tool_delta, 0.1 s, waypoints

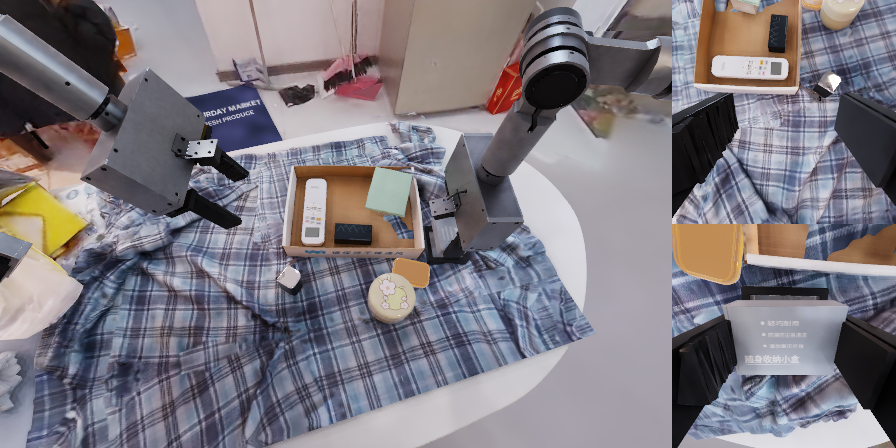R 196 482 264, -1 100 1, -2 -1 100, 61. L -148 373 265, 50 87 1, 2 0 -100, 72. Base. Head 0 60. Camera 537, 0 86 50, 100 0 0

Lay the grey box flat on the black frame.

R498498512501499499499 L500500500500501500500 B500500500 E500499
